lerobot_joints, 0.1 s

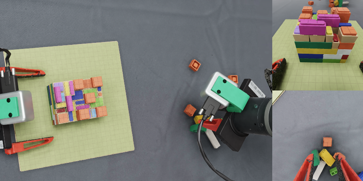R joints 18 126 -47 -29 -75 29, 333 -225 65, 12 17 -98, 80 -59 -1, 30. L joints 4 139 -81 -53 17 100, 356 57 9, 10 -93 -34, -99 -11 0, 98. Camera 303 190 704, 10 -39 -91, -5 -92 39
{"right_j1.pos": 17.9, "right_j2.pos": 125.8, "right_j3.pos": -46.5, "right_j4.pos": -28.6, "right_j5.pos": -75.0, "right_j6.pos": 28.7, "right_grip.pos": 31, "left_j1.pos": 3.6, "left_j2.pos": 139.2, "left_j3.pos": -81.1, "left_j4.pos": -52.7, "left_j5.pos": 17.0, "left_j6.pos": 100.0, "left_grip.pos": 100}

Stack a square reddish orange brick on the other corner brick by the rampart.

{"right_j1.pos": 16.8, "right_j2.pos": 125.8, "right_j3.pos": -48.0, "right_j4.pos": -29.9, "right_j5.pos": -73.8, "right_j6.pos": 28.0, "right_grip.pos": 31, "left_j1.pos": 4.2, "left_j2.pos": 139.2, "left_j3.pos": -81.4, "left_j4.pos": -51.5, "left_j5.pos": 16.6, "left_j6.pos": 99.2, "left_grip.pos": 100}
